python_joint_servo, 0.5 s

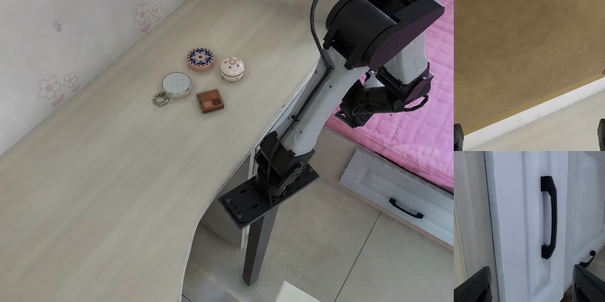R joints -93 112 53 -36 -42 -20, 101 -591 217, 68 4 -74, -71 -26 -66, 60. L joints -23 53 66 -48 -20 -12, 278 250 545, 85 0 -53, -1 -100 -1, 98. Camera -240 -36 946, 44 -30 -85, -56 -83 0
right.servo_j([-1.615, 1.951, 0.917, -0.628, -0.740, -0.356])
right.gripper.move(0.060)
left.servo_j([-0.408, 0.928, 1.160, -0.831, -0.344, -0.212])
left.gripper.move(0.098)

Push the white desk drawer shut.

finish()
